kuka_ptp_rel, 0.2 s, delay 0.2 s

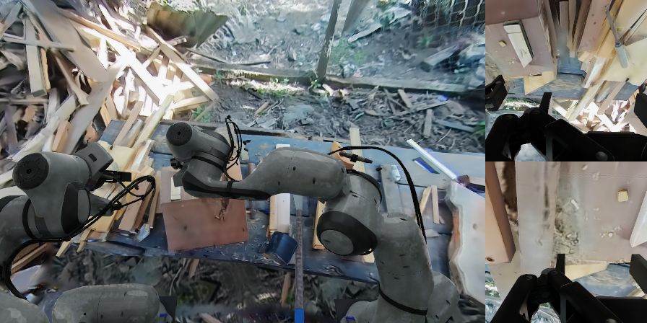R joints 37 39 26 -75 -34 120 58, 489 231 249, 31 6 -95, -19 98 0, 72. L joints 4 -62 7 -160 4 127 7, 352 443 400, 48 1 -88, 1 100 2, 89. Camera -88 31 1159, 55 2 -83, 2 -100 -1

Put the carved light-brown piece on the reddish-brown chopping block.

R: PTP_REL {A1 -3.07, A2 -3.21, A3 -0.01, A4 -4.85, A5 1.63, A6 2.53, A7 -3.03}
R: GRIP(72.0)
